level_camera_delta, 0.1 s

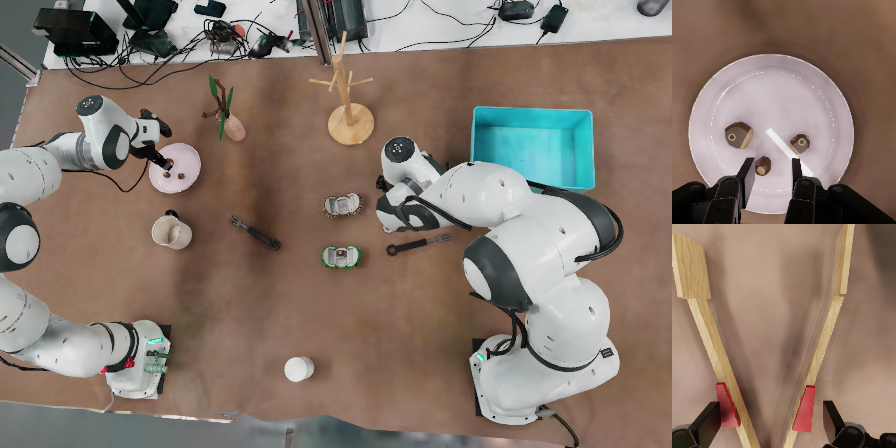R 30 1220 430, 3 100 4, 92 -1 -38, 85. L -723 1164 564, 1 100 0, 79 -1 -62, 34. Camera 1247, -13 95 28, 99 14 0

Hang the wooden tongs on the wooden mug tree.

R500517505501501501499 L501490489500528502499
